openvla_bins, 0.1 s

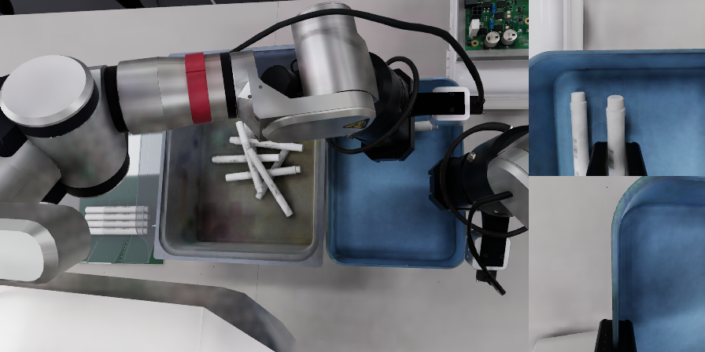R 269 17 658, 3 14 99, -100 -2 3, 2. L 192 -71 685, 52 13 84, -3 99 -14, 12. Camera 856, -26 -14 -96

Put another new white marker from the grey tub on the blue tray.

128 128 128 128 128 128 0 128 128 129 129 127 128 29
